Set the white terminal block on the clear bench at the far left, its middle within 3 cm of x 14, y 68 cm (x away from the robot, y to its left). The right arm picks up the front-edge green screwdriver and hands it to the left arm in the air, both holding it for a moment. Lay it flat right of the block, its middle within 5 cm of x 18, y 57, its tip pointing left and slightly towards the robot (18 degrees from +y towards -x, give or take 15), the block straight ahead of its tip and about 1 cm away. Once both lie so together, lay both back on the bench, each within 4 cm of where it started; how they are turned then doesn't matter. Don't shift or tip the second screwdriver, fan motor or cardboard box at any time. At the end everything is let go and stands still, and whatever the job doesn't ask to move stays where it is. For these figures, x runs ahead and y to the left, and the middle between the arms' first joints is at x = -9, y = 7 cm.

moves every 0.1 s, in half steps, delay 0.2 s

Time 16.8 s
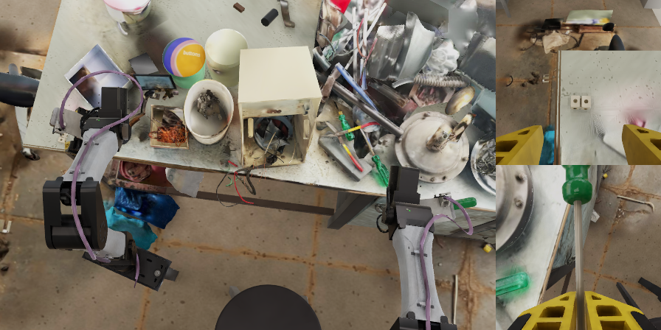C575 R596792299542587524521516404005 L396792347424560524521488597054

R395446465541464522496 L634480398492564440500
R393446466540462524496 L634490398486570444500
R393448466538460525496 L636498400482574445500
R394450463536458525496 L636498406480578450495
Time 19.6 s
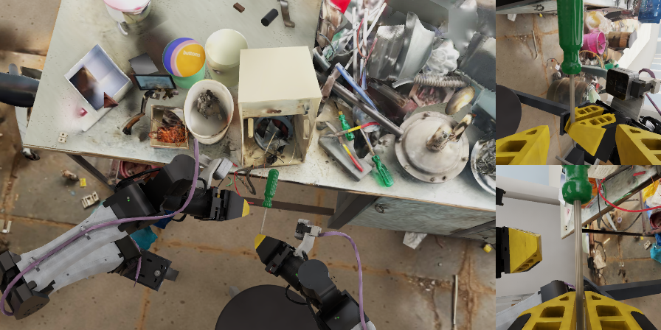C575 R508774285431533564540592495005 L499763296585551493550415488046

R498480499507498504496
R500492500
hold
R501504502
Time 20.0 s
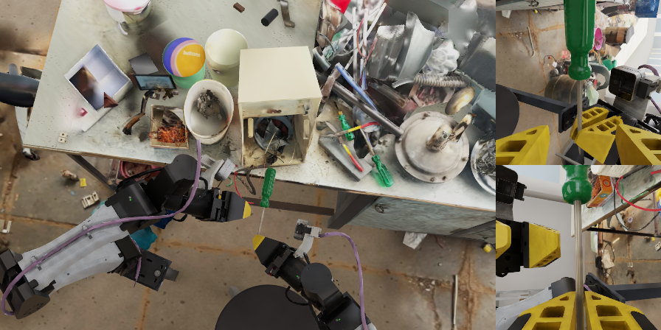C575 R507770285429528565536593500005 L500763295586550491549414487046

R500506500
R500506500
R500506500
R501504502
R501504502
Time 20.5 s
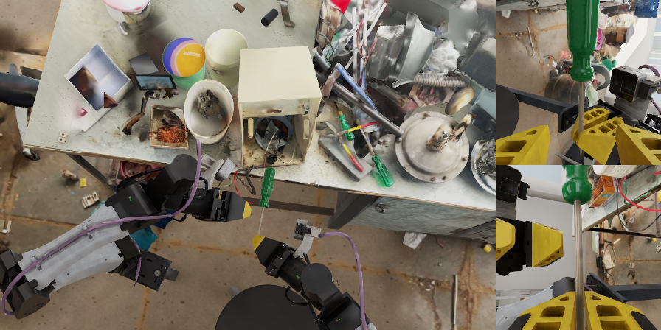C575 R506770285429527564536593501005 L500763295586550491549414487046

R500504500
R500504500
R500504500
R500504500 L512508499
R500504500 L526516495502500501500
R500504500 L540522495
R500504500 L547524497
R500504500 L549516503505496496500
R500504500 L547512504507496494500
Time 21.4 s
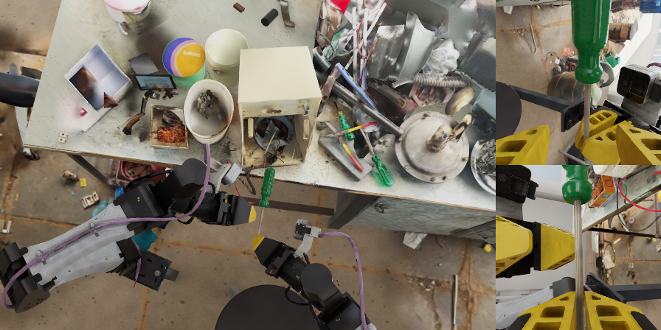C575 R506770285429527564536593501005 L504768293584553488551415486046

R500504500 L541504507507494494500
L538504508505494495500
L525498509503494495500
L517496508503496495500
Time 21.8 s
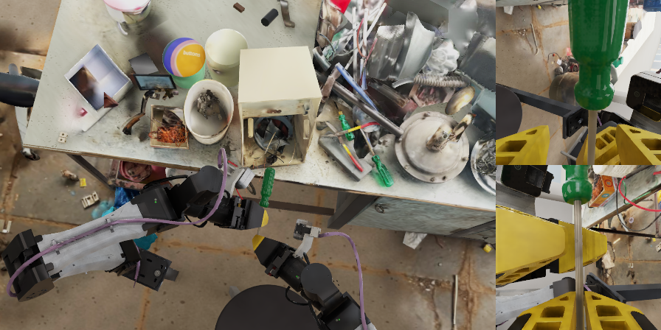C575 R506770285429528564537593501005 L510771292584553489551416485046

L508492506503496495500
L507492504
L505496503501498496460
L505496503501498498460
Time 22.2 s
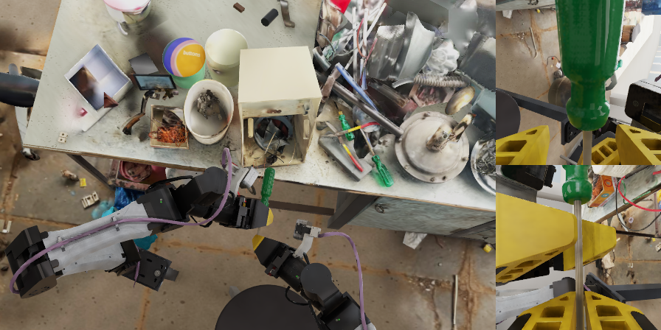C575 R506770285429528564537593500005 L512771293585552491551415484046

L502498501499498498475
hold
hold
hold
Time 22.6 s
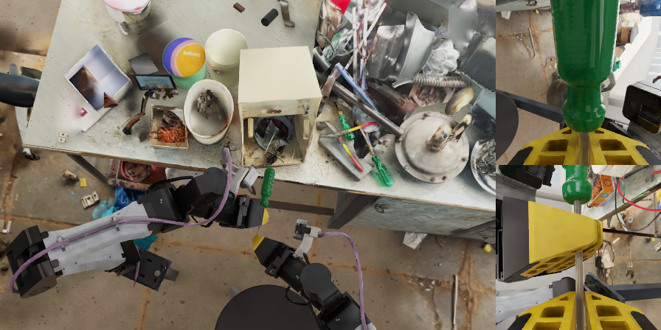C575 R506770285429528564537593500005 L512771293585552491550415485005

L502496499
L502496499
L502496499
L502496499
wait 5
R500500500500500500540
R500500500500500500540
R502498499500500500528
L499500504
R516494498 L479508508
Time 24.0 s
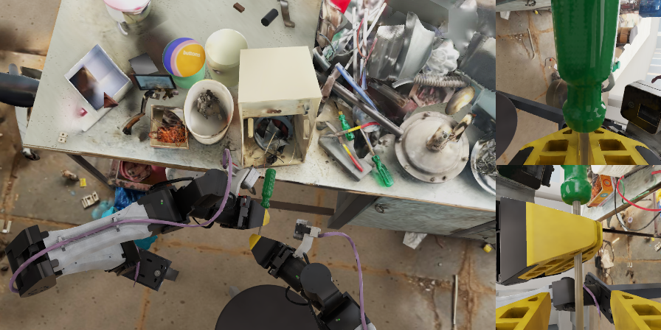C575 R507771285429528564537593500043 L513771293585551491550415485004

R532488495 L463514510
R553478489 L432522515507502502497
R568476485 L409524515511504503497
R561486481 L386522517533508516497
